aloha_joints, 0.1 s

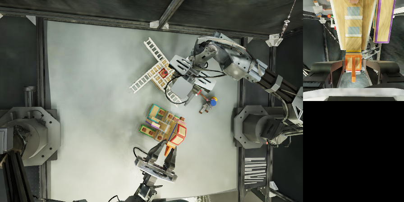R joints -33 30 -20 23 95 -83, 171 -54 134, -47 1 -88, -55 -78 28, 42. L joints -31 35 11 88 93 47, -23 -2 163, 89 -45 0, 45 89 0, 31. Camera 144 198 711, -3 -24 -97, 1 -97 24
[-0.548, 0.612, 0.187, 1.543, 1.626, 0.813, 0.57, -0.576, 0.531, -0.355, 0.395, 1.661, -1.454, 0.77]

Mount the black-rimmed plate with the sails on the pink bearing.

[-0.548, 0.612, 0.187, 1.543, 1.626, 0.813, 0.00, -0.488, 0.572, -0.510, 0.065, 1.581, -1.222, 0.75]
